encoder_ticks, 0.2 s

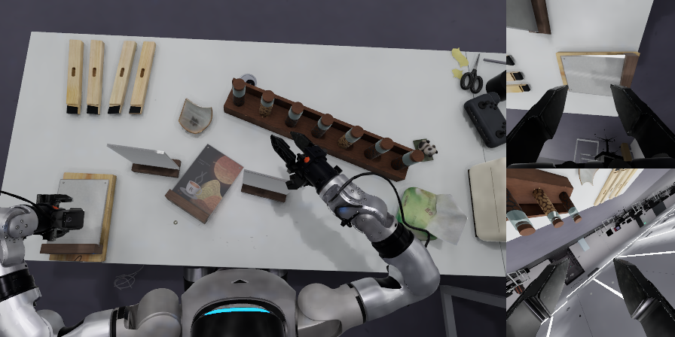R joints -49 -85 31 -26 -42 -19 24, 339 -97 272, 77 53 -35, -30 79 53, 55. L joints -117 113 -120 18 -14 -29 -83, 198 374 172, 14 -1 -99, -99 7 -14, 55. Camera 155 2 849, 20 -5 -98, -2 -100 5
1494,1078,2405,1753,1574,1827,2321,55,720,3330,684,2250,1888,1723,1099,55

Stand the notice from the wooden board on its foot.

1494,1078,2405,1753,1574,1827,2321,56,736,3352,668,2273,1902,1678,1082,56
